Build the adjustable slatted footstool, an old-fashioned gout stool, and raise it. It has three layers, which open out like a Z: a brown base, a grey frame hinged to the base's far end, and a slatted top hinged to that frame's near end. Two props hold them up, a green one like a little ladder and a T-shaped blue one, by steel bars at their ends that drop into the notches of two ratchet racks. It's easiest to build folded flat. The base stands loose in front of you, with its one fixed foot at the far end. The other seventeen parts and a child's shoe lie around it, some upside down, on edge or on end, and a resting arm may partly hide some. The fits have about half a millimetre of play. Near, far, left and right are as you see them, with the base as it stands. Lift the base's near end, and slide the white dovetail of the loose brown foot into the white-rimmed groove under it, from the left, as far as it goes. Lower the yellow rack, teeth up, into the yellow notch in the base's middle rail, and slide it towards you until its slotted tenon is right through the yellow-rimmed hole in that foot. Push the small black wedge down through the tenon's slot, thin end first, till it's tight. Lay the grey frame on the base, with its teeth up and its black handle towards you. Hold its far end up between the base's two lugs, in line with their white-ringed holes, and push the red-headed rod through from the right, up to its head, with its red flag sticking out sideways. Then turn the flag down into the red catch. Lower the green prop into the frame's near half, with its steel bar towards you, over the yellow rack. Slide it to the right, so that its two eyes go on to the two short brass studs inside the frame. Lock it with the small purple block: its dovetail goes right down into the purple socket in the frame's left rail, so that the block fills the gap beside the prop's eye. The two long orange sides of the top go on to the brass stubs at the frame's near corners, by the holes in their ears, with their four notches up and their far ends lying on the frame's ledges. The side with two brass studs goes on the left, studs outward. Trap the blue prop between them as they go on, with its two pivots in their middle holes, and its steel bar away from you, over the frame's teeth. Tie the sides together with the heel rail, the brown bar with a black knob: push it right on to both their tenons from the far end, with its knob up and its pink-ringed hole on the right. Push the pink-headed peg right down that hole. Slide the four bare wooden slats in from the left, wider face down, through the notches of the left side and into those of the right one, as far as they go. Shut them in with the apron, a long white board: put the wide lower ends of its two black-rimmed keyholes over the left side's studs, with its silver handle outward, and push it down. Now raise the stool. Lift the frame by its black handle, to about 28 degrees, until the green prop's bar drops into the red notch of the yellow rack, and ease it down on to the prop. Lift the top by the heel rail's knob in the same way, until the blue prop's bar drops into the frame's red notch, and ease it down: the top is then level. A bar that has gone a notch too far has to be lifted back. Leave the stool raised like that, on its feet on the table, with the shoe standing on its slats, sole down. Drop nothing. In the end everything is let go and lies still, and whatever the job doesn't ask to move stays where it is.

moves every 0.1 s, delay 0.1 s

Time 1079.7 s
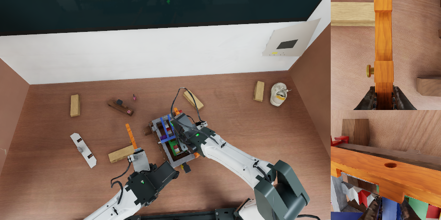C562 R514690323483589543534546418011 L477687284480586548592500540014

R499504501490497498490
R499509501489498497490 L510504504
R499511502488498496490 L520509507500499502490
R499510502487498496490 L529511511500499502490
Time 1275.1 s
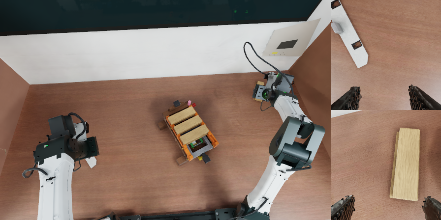C562 R628696388518573566596501473064 L426672300494596529596498526048

R519528517499507500500 L496510501495502501500
R511518507499505500500 L496510501496502501500
R507505502500504500500 L497508501497502502500
R506498503501503499500 L497503501
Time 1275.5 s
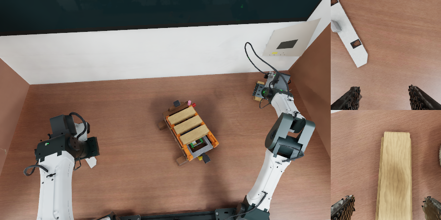C562 R631703392520574564595501469064 L426674301495596526597498525048

R506498503 L498502501
R505499503 L499502501
R504501502
R502505499
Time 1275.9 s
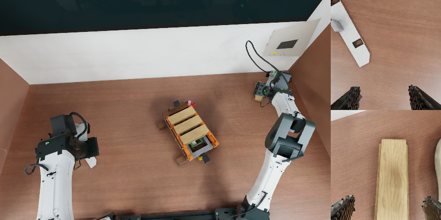C562 R632701393522572565595500468064 L425674301493597525597500525048

R501506499
R501504499
hold
hold
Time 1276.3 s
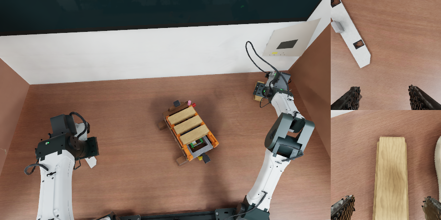C562 R632703392522573565594500467064 L425674301493596526597500525048

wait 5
R501506503
R502513506501500500500
R502513505
R502516504
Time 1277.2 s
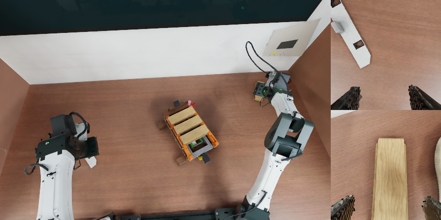C562 R633706393522573564594500467064 L425674301493596526597500525048

R503512506502500500500
R503509507503500499500
R502507505
R501507504
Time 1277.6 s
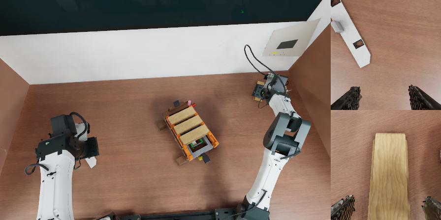C562 R634710395522573565594500467064 L425674301493596525597500525048

R501506505
R502506506
R502507505
R502508505502500499500
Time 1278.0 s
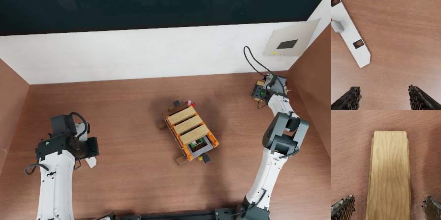C562 R634712396523573565594500467064 L425674301493596525597500525048

R501505504
R500503503
R500502501
hold
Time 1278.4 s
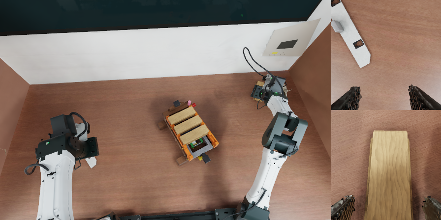C562 R634713396523572566594500467064 L425674301493596525597500525048

hold
R500502501
R500502500
R500503500
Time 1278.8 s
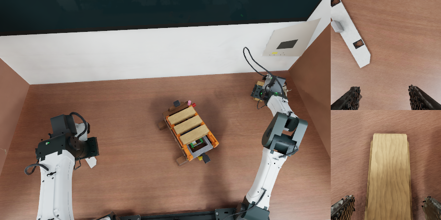C562 R635713397523571566594500467064 L425674301493596525597500525048

R499503500
R499502500
hold
hold
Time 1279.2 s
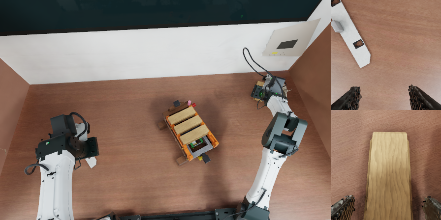C562 R635713397523571566594500467064 L425674301493596525597500525048

hold
R499500500500500501460
R499500500500500501460
R499500500500500500460
R499500500500500500464
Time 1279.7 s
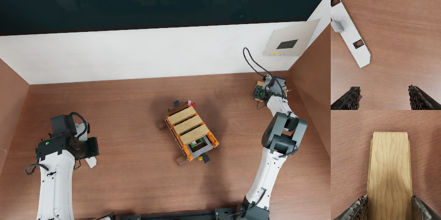C562 R635713397523571566594500467037 L425674301493596525597500525048

R499500500500500500464
R499500500500500500464
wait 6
R499483499
R498466499
R488447502500499500490
R478427506
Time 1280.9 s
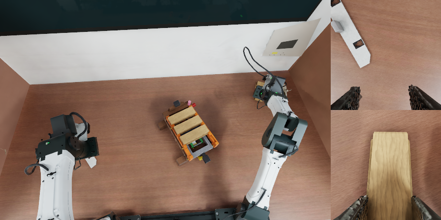C562 R634712395522575563594501466037 L425674301493596525597500525048

R466412512505497499490
R455397520508496498490
R448389522511495497490
R447390519512496497490
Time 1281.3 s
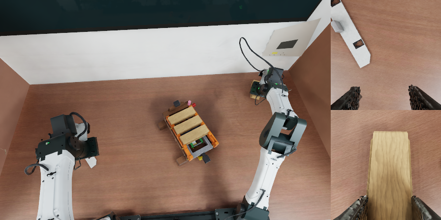C562 R621699396518579559595501470037 L425674301493596525597500525048

R445399512510496498490
R444408507508497499490
R444431500504497499490
R445450494500497500490
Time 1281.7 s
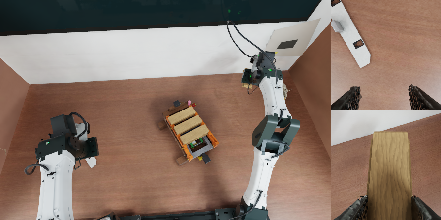C562 R601681398514579559597501475037 L425674301493596525597500525048

R448480484492498500490
R452499480488498500490
R452513476486498499490
R451523474484497499490
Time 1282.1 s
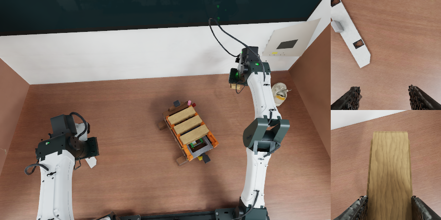C562 R584681390511588546598498480037 L425674301493596525597500525048

R445513474487497498490
R440502475490496497490
R436488477495496496490
R435477477499495496490
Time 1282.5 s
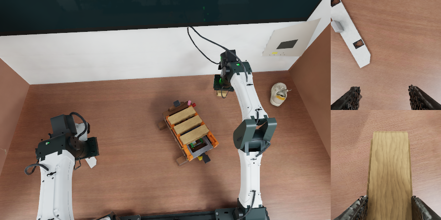C562 R563686381511594533599493487037 L425674301493596525597500525048

R438465479504496497490
R442455478506496497490
R455432483514498500490
R464412493522499504490
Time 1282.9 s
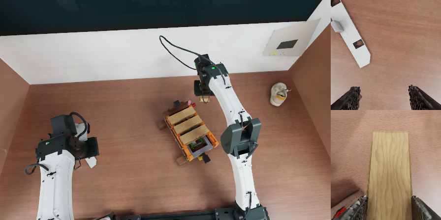C562 R542683373512594532599489495037 L425674301493596525597500525048

R472397499528500507490
R475396497529500507490
R469416485523499506490
R458436471517497504490
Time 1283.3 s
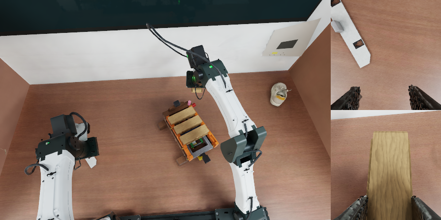C562 R531657375504582558600498495037 L425674301493596525597500525048

R451462456510495503490
R450477449507495502490
R456489442505496501490
R460493442505496501490
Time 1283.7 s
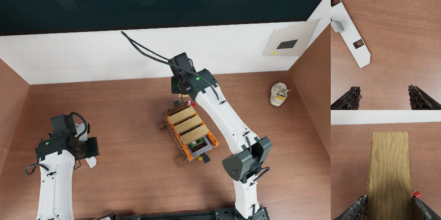C562 R512654360498579562600500504037 L425674301493596525597500525048

R466499440506496502490
R469502441506497502490
R475509440505497501490
R478513442506497502490
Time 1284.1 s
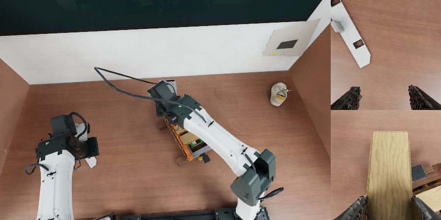C562 R498662340493577563599499513037 L425674301493596525597500525048

R484521444506497502490
R488525446506497502490
R492530450505498502490
R494534453505498502490
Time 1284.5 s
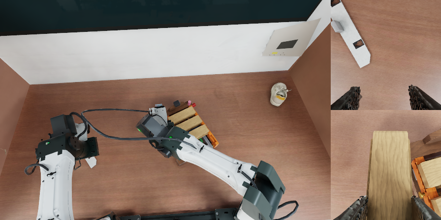C562 R490676321487576564598499520037 L425674301493596525597500525048

R497539458505498502490
R499542461505498502490
R501544468505499502490
R502547474504499501490
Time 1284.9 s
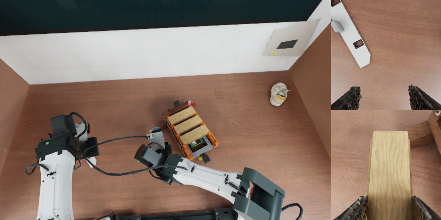C562 R488694307481573566597502526037 L425674301493596525597500525048

R505549484
R508551490501501496490
R508531496501502497490
R506511498502501498490
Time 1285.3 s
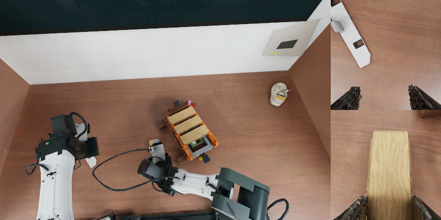C562 R488710302481572566597502526037 L425674301493596525597500525048

R503498500
R502496500
R502497500
R502497499
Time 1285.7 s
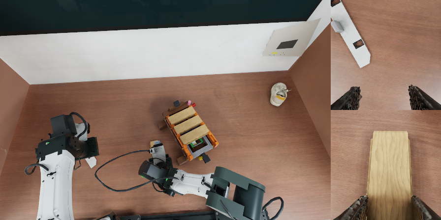C562 R488711302481572567597502526037 L425674301493596525597500525048

R502497500
R501497500
R500497501
R499496500
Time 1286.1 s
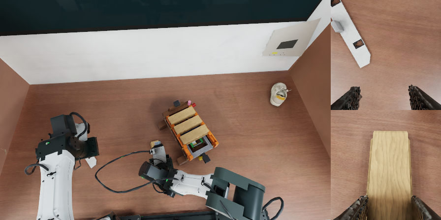C562 R489711302482571568597500525037 L425674301493596525597500525048

R499497500
R499497500
R499497500
R499497500
R499497500
R499497500
R499497500
R499497500
hold
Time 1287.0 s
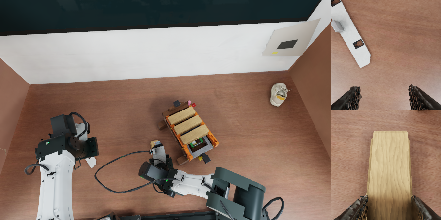C562 R489710302482571568597501525037 L425674301493596525597500525047

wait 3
R500503500
R500507500
R500509500
R501513499
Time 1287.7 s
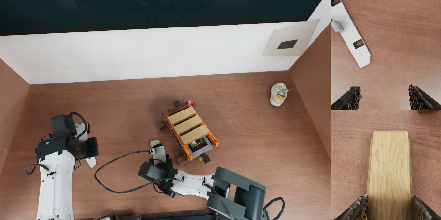C562 R488709303480570569597502525037 L425674301493596525597500525047

R502514499
R503514498498500497490
R504514498498500496490
R504514498498500496490
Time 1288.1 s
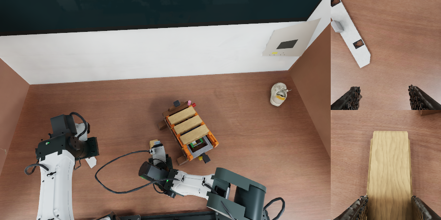C562 R488709303479569569597503525037 L425674301493596525597500525047

R504514498498500496490
R504514498498500496490
R503512499498500497490
R502508499
R500504500
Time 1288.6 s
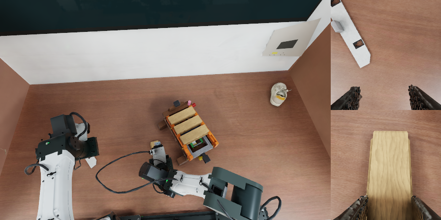C562 R489712302482571568597501525037 L425674301493596525597500525047

hold
hold
hold
R499500500500500500514
R499500500500500500514
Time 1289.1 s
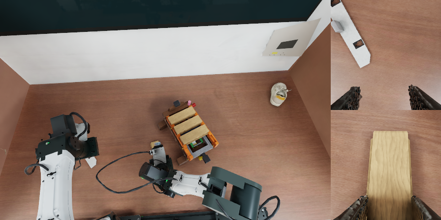C562 R489713302482571568597500525038 L425674301493596525597500525047

R499500500500500500512
hold
hold
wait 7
R501487495 L499500500500500500517
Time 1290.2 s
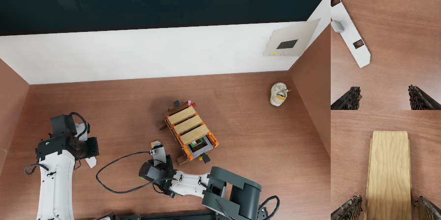C562 R489713302482571568597500525050 L425674301493596525597500525047

R503476490 L500500500500500500517
R503464491 L514504502500500499508
R500452497502501507500 L528509504
R502451501502501508500 L539513504
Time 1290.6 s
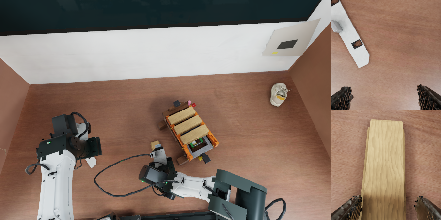C562 R492708298485574566596495527050 L428676301494597525597500523064

R500464503502501507500 L527507502
R505464505501501506500 L525506502501496500500
R513461507500500505500 L528507504502496500500
R516451509500499506500 L536511503
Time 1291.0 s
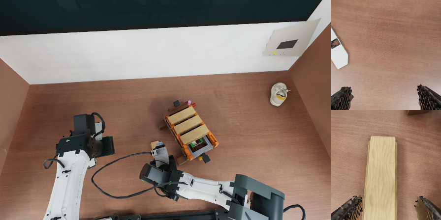C562 R494699298484574566596497527050 L439679303495597526598499522064

R511459510501499506500 L525508501501497500500
R513463508500497505500 L525507502501496500500
R518464506499496504500 L528509504501496500500
R523458506500496505500 L536512504501497500500
